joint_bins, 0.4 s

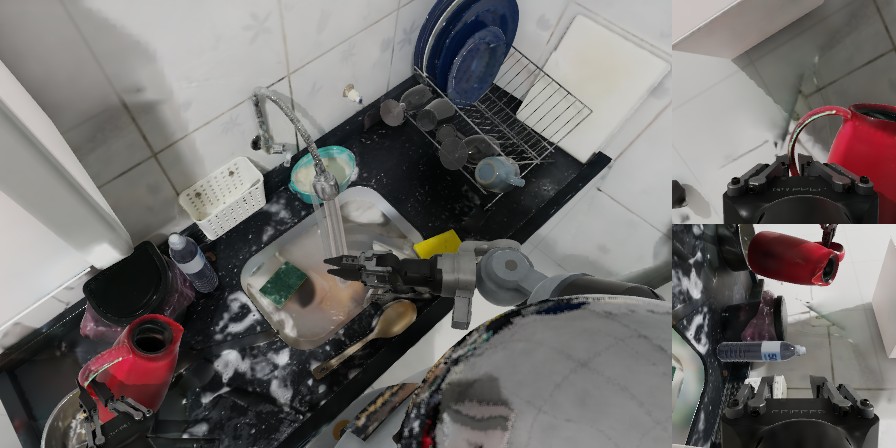R joints -119 61 43 133 -65 32 0, 317 -131 237, 74 66 -14, 13 6 99, 39. L joints 116 -77 -36 -145 15 18 -7, 397 270 305, 99 8 -9, 3 -88 -48, 11. Camera 85 62 985, 35 -30 -89, -66 -75 0

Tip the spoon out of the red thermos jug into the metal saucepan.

144 120 93 131 55 101 156 96 130 122 141 132 81 119 106 0
